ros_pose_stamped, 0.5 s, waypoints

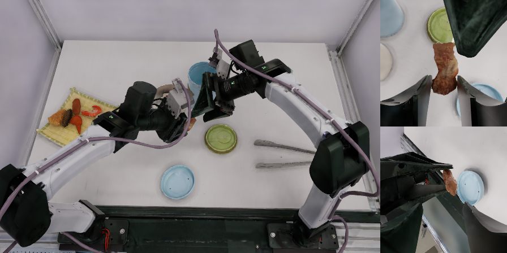R 281 -2 224, 2 79 -62, 25 -60 -76, 51. L 266 47 181, 39 -75 -54, -87 -49 6, 31. Camera -175 13 945, 50 2 -87, 2 -100 0
right_pose: {position: {x: 0.2813, y: -0.0016, z: 0.2240}, orientation: {x: -0.893, y: -0.109, z: -0.063, w: 0.432}}
right_gripper: {position: 0.0508}
left_pose: {position: {x: 0.2662, y: 0.0473, z: 0.1806}, orientation: {x: 0.764, y: -0.430, z: 0.403, w: 0.263}}
left_gripper: {position: 0.0313}

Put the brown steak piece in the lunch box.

right_pose: {position: {x: 0.2812, y: 0.0121, z: 0.2139}, orientation: {x: -0.889, y: -0.110, z: -0.074, w: 0.438}}
right_gripper: {position: 0.0496}
left_pose: {position: {x: 0.2689, y: 0.0407, z: 0.1975}, orientation: {x: 0.745, y: -0.433, z: 0.428, w: 0.273}}
left_gripper: {position: 0.0249}
